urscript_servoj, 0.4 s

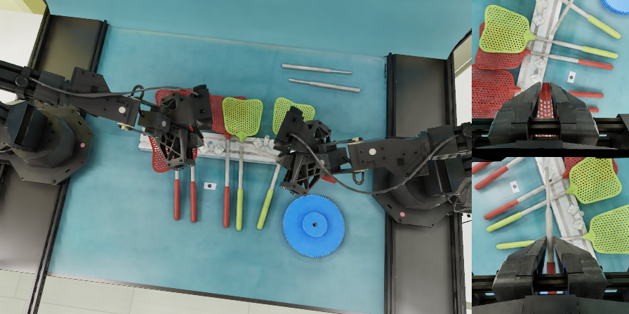R joints 11 -16 40 -23 38 42, -10 -114 158, 16 52 -84, 95 -30 0, 8. L joints -2 -9 32 13 37 -26, 10 69 163, 12 -51 -85, -97 -25 2, 9. Camera -239 -27 897, 29 2 -96, 11 -99 1
servoj([0.1869, -0.2736, 0.7005, -0.4021, 0.6641, 0.7315]) # right
rq_move(221) # right
servoj([-0.0431, -0.1553, 0.5501, 0.2261, 0.6476, -0.4537]) # left
rq_move(220) # left

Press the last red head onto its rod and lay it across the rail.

servoj([0.2641, -0.1735, 0.5841, -0.4616, 0.7011, 0.8303]) # right
rq_move(255) # right
servoj([-0.1269, -0.1468, 0.5279, 0.3295, 0.6937, -0.6107]) # left
rq_move(255) # left
